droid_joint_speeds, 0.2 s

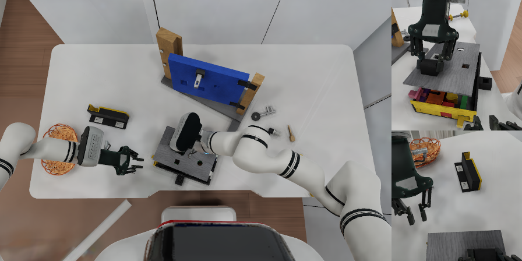R joints 39 113 -128 -90 -138 -58 172, 319 73 108, 23 55 -80, 93 -38 1, 32. L joints -24 -80 132 50 52 71 -57, 249 193 85, -7 -74 -67, -100 10 0, 17. Camera 147 19 872, 25 -1 -97, -2 -100 1

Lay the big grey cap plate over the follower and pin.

[0.01, 0.10, -0.10, 0.35, 0.06, 0.26, -0.23, 1.00, 0.00, 0.00, 0.00, 0.00, 0.00, 0.00, 0.00, 0.74]
